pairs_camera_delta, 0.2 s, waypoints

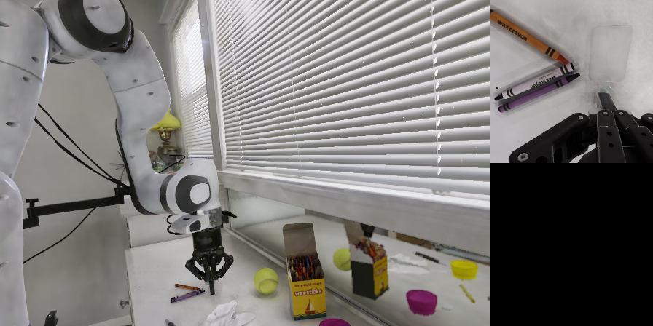R -86 332 850, 9 99 6, 99 -9 5, 0. Camera 391, -9 -99 -6

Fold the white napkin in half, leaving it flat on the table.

position x=+0 y=+4 z=-11 rotation rx=-0.4 ry=-0.3 rz=-0.2
